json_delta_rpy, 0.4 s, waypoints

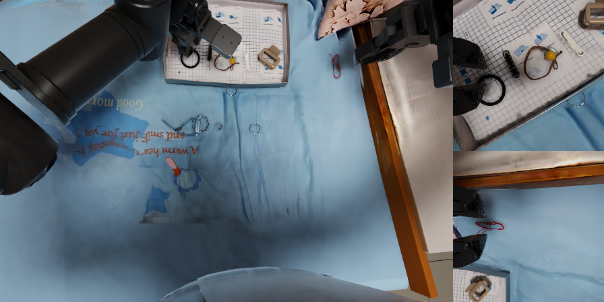R 483 -346 188, 18 4 -98, -5 100 4, 23. L 600 54 93, 29 -8 -95, -75 60 -28, 20. Camera 157 41 680, 24 -9 -97, -7 -99 8

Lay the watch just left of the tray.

{"right": {"position": {"x": -0.1, "y": -0.1, "z": 0.1}, "rotation": {"roll": 0.0, "pitch": -0.1, "yaw": 0.0}}, "left": {"position": {"x": -30.5, "y": -1.4, "z": 49.6}, "rotation": {"roll": -0.7, "pitch": -0.4, "yaw": -0.4}, "grip": 0.32}}
